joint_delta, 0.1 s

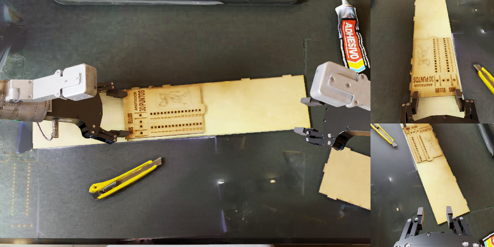R joints 3 69 -19 -117 24 28 49, 353 -173 119, 24 60 -76, 96 -24 11, 38. L joints -41 52 71 -80 -33 -4 -50, 387 126 18, 7 -79 -61, -100 -8 0, 62. Camera 140 9 871, 26 0 -97, 0 -100 0

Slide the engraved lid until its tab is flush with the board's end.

L499494501497502507506501
